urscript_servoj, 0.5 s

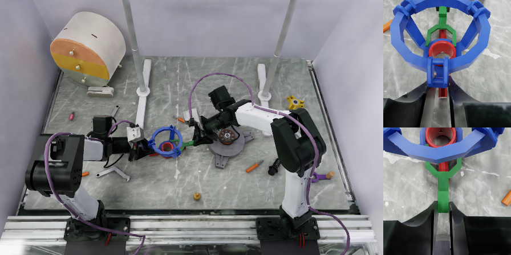R joints 30 113 72 -26 -48 -59, 302 -7 46, -15 77 -62, 98 18 -2, 15. L joints -2 93 28 16 69 49, 269 146 48, 20 -94 -27, -98 -21 1, 16. Camera -175 42 954, 51 -4 -86, -1 -100 4
servoj([0.5254, 1.9779, 1.2494, -0.4509, -0.8297, -1.0383]) # right
rq_move(214) # right
servoj([-0.0319, 1.6269, 0.4800, 0.2724, 1.2001, 0.8480]) # left
rq_move(210) # left

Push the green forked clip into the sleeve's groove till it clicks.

servoj([0.5307, 1.9731, 1.2464, -0.4439, -0.8352, -1.0297]) # right
rq_move(255) # right
rq_move(255) # left
